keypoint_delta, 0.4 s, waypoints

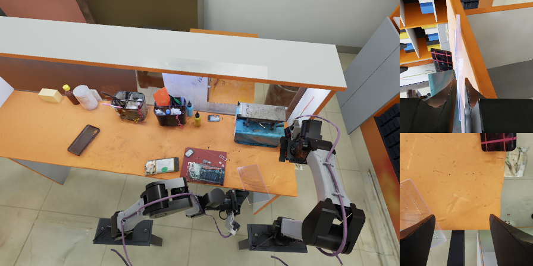R 369 823 354, 5 91 40, 99 0 -13, 65. L 197 929 232, 96 27 6, -27 96 -2, 9. Camera 955, -1 86 51, 100 1 0

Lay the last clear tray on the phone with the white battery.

R500500500505500499496500500 L493423498505481502499496501
